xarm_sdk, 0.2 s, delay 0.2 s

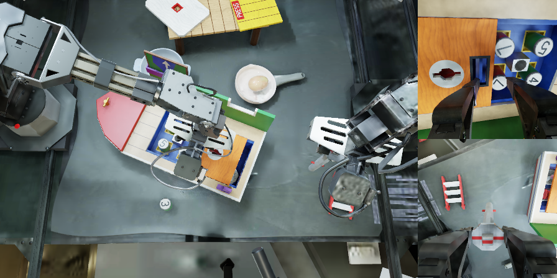R -154 -231 218, -1 0 -100, 33 94 -1, 38. L -78 44 75, 6 16 -99, 28 94 17, 33. Camera -313 20 825, 30 -1 -95, 0 -100 1
right.set_servo_cartesian([-153.7, -231.2, 218.4, -179.5, -0.6, 160.9])
right.set_gripper_position(509)
left.set_servo_cartesian([-78.3, 44.2, 75.0, 170.4, 0.5, 163.2])
left.set_gripper_position(444)

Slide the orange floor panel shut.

right.set_servo_cartesian([-153.5, -231.3, 218.3, -179.6, -0.7, 160.9])
right.set_gripper_position(360)
left.set_servo_cartesian([-89.4, 27.1, 69.1, 170.6, 0.3, 163.0])
left.set_gripper_position(438)
